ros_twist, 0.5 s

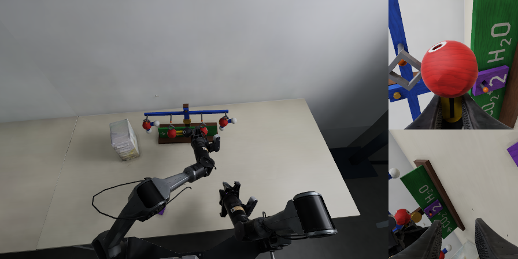R 188 -153 112, 85 13 -51, -52 40 -75, 33. L 448 -57 163, 94 9 -32, -33 1 -95, 19. Camera -87 -25 983, 56 -3 -83, -9 -100 -3

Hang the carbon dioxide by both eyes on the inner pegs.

right_twist: {linear: {x: 0.000, y: 0.000, z: 0.000}, angular: {x: 0.00, y: 0.00, z: 0.00}}
right_gripper: {position: 0.033}
left_twist: {linear: {x: 0.007, y: 0.002, z: 0.001}, angular: {x: 0.02, y: -0.05, z: -0.06}}
left_gripper: {position: 0.000}
